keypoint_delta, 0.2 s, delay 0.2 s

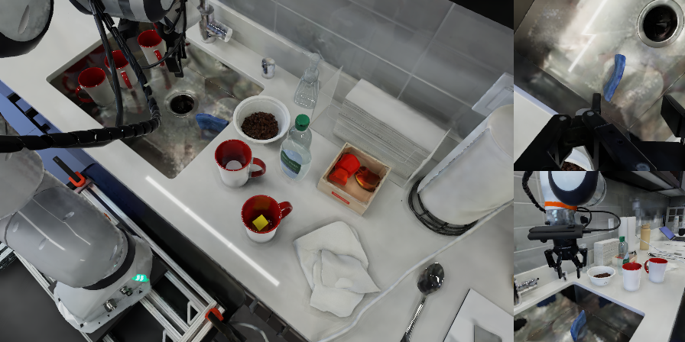R -193 676 647, 0 100 0, 3 0 100, 60. Camera 822, 1 90 45, 100 -1 0

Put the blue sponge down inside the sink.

R500502502501500495501500504
